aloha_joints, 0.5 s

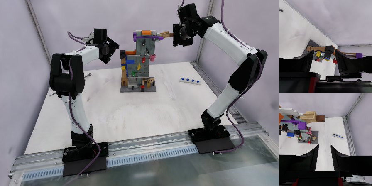R joints 26 76 93 -51 28 16, 342 -219 360, 87 -10 -49, -11 -99 2, 43. L joints -19 92 78 -9 -8 -57, 472 135 275, 91 -16 -39, 21 -64 74, 79. Camera -472 137 727, 76 -14 -63, -17 -98 0
[-0.338, 1.607, 1.369, -0.165, -0.144, -0.999, 0.89, 0.454, 1.325, 1.631, -0.883, 0.485, 0.278, 0.48]

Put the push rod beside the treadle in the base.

[-0.257, 1.704, 1.435, -0.231, -0.201, -0.894, 0.89, 0.254, 1.053, 1.207, -0.638, 0.221, 0.113, 0.49]
